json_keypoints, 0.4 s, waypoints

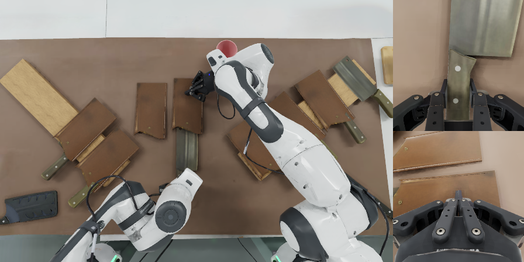R 690 25 24, -14 71 -69, 98 -2 -22, 1. L 335 58 21, 8 2 -100, 7 -100 -1, 32. Camera 436 -8 860, 12 0 -99, -1 -100 0
{"right": {"points": [706.3, -60.2, 107.2, 679.9, 25.4, 26.6, 700.0, 24.9, 22.2]}, "left": {"points": [324.5, 56.2, 140.4, 336.2, 32.3, 20.6, 332.8, 84.0, 21.1]}}

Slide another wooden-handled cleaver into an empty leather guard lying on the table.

{"right": {"points": [705.8, -59.3, 101.0, 680.2, 25.4, 19.4, 699.9, 24.9, 15.1]}, "left": {"points": [341.9, 57.7, 139.8, 352.3, 49.7, 20.2, 351.3, 69.7, 20.4]}}
